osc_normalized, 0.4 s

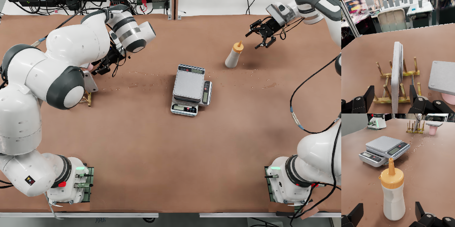R 661 -396 150, -37 76 -53, 90 44 0, 84. L 477 412 181, -27 85 -45, 96 19 -21, 60. Camera -90 33 1036, 36 0 -93, 0 -100 0

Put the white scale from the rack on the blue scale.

[0.010, 0.000, -0.002, -0.001, -0.004, -0.004, -0.99, -0.035, 0.111, -0.066, 0.000, 0.000, 0.000, -0.42]
